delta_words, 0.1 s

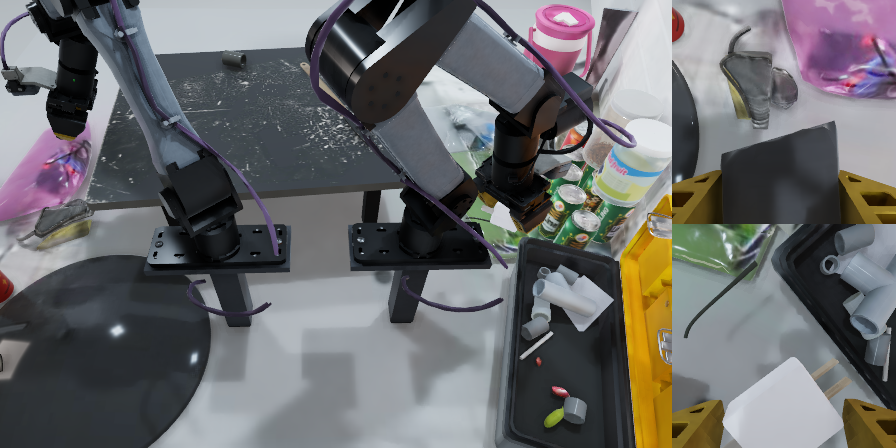R 287 546 483, 24 97 3, 53 -11 -84, 55. L -495 553 692, -44 89 -15, -20 6 98, 47. Camera 770, 1 77 64, 100 -2 0

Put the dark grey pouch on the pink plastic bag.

R left 31 up 20 away 31 ccw 16 close 4 L left 71 down 25 away 40 tipaway 4 cw 6 tipleft 3 close 5
